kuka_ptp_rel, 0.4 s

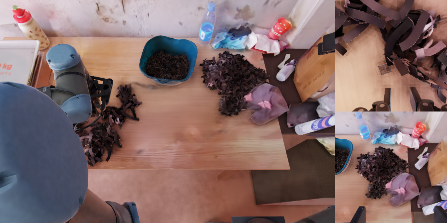R joints -72 -53 -111 -78 83 16, 373 -324 433, 51 1 -86, 1 -100 0, 88. L joints -72 -100 -131 -38 91 113, 445 280 20, 0 0 -100, -100 8 0, 28. Camera 86 13 753, 43 0 -90, 0 -100 0

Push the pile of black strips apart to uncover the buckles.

L: PTP_REL {A1 -7.00, A2 1.07, A3 -1.06, A4 -0.15, A5 0.14, A6 -6.99}
L: GRIP(27.9)
